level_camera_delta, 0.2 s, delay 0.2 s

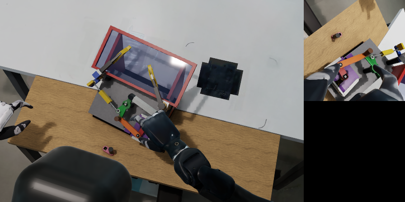R -43 1136 425, -56 76 32, -41 -59 70, 55, tips 3 82 170, 1 152 182, -12 97 120, -32 101 120, -51 103 119. L -346 1101 457, 64 69 34, 18 -57 80, 35, tips -13 107 156, -14 163 162, 5 116 106, 20 117 104, 41 119 105. Camera 1315, 0 91 41, 100 0 0

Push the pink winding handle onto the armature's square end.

R457554483496489468505t500500500i500499500 L502498500501500500505t500500500i500499500m500500500
